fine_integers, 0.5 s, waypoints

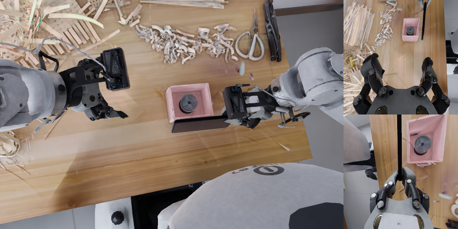R 235 -112 89, -16 59 -79, 97 -6 -24, 10. L 327 152 195, 11 -75 -65, -99 -6 -10, 104. Camera 170 173 844, 13 -18 -97, -17 -97 16
23540,-11200,8879,-19056,-16524,-3832,961,32658,15207,19481,17582,-17416,9091,10406

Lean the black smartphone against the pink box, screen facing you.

23562,-11242,8823,-19040,-16560,-3815,0,32418,15453,18098,20642,-14825,8708,10420
